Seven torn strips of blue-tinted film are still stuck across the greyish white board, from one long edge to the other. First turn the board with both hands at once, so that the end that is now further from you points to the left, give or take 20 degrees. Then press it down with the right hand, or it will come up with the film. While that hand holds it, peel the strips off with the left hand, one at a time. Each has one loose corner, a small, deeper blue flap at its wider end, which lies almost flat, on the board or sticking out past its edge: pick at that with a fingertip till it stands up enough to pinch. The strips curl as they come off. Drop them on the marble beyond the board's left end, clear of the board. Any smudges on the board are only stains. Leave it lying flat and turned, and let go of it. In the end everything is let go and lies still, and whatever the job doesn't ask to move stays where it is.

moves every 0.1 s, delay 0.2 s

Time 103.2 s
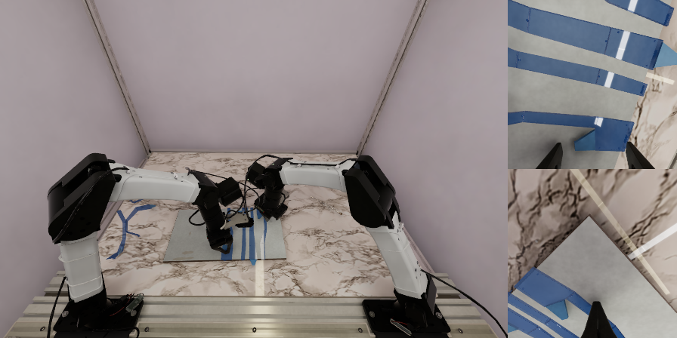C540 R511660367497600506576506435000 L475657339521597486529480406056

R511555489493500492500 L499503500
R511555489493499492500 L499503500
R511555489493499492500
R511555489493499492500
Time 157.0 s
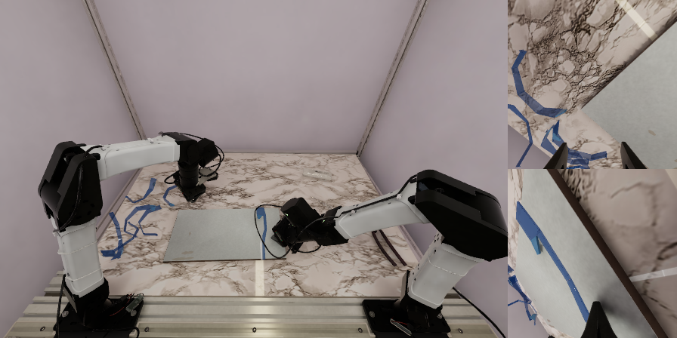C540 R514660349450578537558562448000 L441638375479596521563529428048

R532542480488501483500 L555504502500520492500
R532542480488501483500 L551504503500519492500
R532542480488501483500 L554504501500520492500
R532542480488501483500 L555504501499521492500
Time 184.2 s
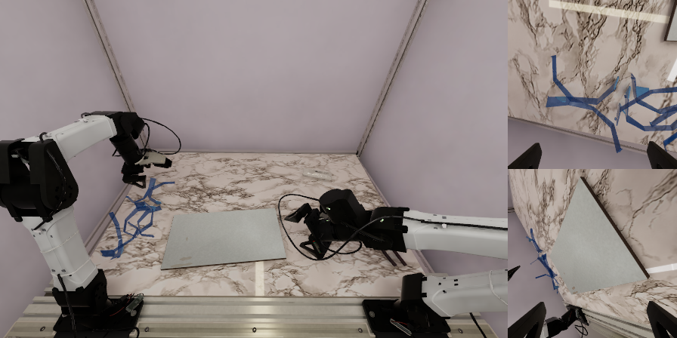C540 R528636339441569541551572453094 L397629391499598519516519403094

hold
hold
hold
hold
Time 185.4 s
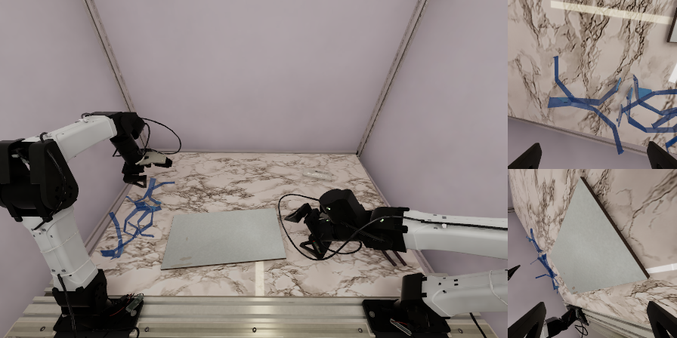C540 R528636339441569541551572453094 L397630391499598520516520403094

hold
hold
hold
hold
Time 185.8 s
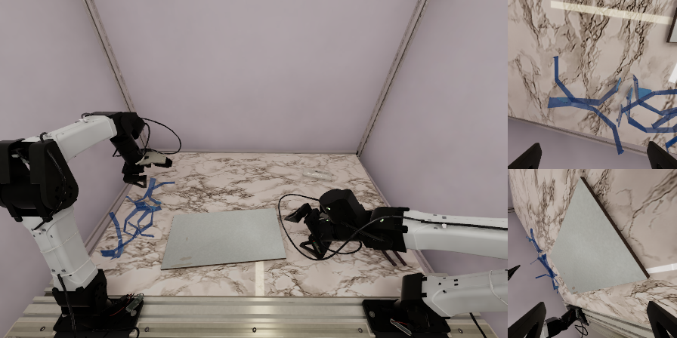C540 R528636339441569541551572453094 L397630391499598520516520403094

done
